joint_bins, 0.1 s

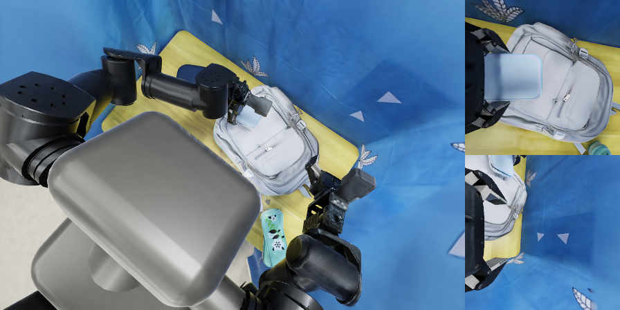R joints 22 -11 -11 -161 -24 82 -5, 363 -238 296, 82 9 -57, 13 -99 2, 107. L joints -31 34 -66 -114 -22 77 -63, 368 104 111, 7 -18 -98, -98 -19 -3, 95. Camera 138 -40 893, 10 8 -99, 64 -77 0

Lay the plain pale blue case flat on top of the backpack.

128 128 128 128 128 128 128 255 119 120 118 136 127 128 124 177
